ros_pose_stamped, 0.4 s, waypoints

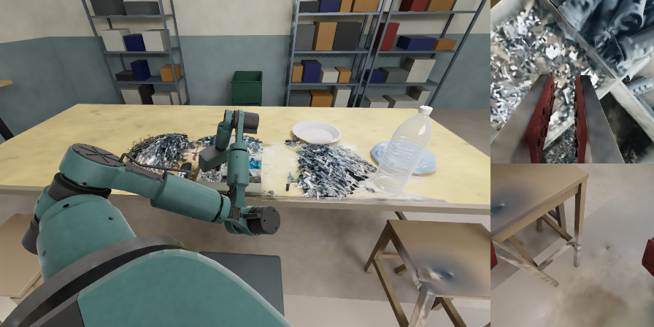R 661 -410 -67, 81 -1 -58, -3 -100 -2, 86. L 457 605 59, 4 39 -92, 100 -1 4, 11. Base. Head 47 36. Camera 88 43 574, 55 59 -59, 72 -69 -1
right_pose: {position: {x: 0.6613, y: -0.4097, z: -0.0669}, orientation: {x: -0.890, y: 0.019, z: -0.456, w: 0.002}}
right_gripper: {position: 0.0860}
left_pose: {position: {x: 0.4574, y: 0.6054, z: 0.0590}, orientation: {x: -0.693, y: -0.692, z: -0.156, w: 0.129}}
left_gripper: {position: 0.0109}
base: {forward: 0.0000, left: 0.0000, turn_left: 0.000}
head: {pan: 0.820, tilt: 0.627}

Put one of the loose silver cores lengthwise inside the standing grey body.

right_pose: {position: {x: 0.6614, y: -0.4096, z: -0.0670}, orientation: {x: -0.890, y: 0.019, z: -0.456, w: 0.002}}
left_pose: {position: {x: 0.4608, y: 0.6095, z: 0.0451}, orientation: {x: -0.693, y: -0.692, z: -0.157, w: 0.129}}
left_gripper: {position: 0.0105}
base: {forward: -0.0001, left: 0.0000, turn_left: 0.000}
head: {pan: 0.818, tilt: 0.627}
